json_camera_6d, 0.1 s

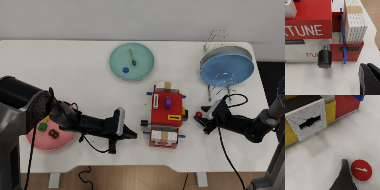R 233 76 909, -63 -18 76, 63 -69 36, 47. L -32 142 786, 84 30 46, -8 89 -44, 3. Camera 854, 2 -44 -90
{"right": {"position": [0.233, 0.076, 0.909], "rotation": [-0.456, -0.707, -0.540, 0.631, -0.685, 0.363], "gripper": 0.047}, "left": {"position": [-0.032, 0.142, 0.786], "rotation": [0.542, -0.334, -0.771, -0.077, 0.894, -0.441], "gripper": 0.003}}

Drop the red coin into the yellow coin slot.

{"right": {"position": [0.232, 0.080, 0.913], "rotation": [-0.476, -0.699, -0.533, 0.618, -0.698, 0.363], "gripper": 0.021}, "left": {"position": [-0.032, 0.141, 0.787], "rotation": [0.542, -0.334, -0.771, -0.076, 0.894, -0.441], "gripper": 0.003}}
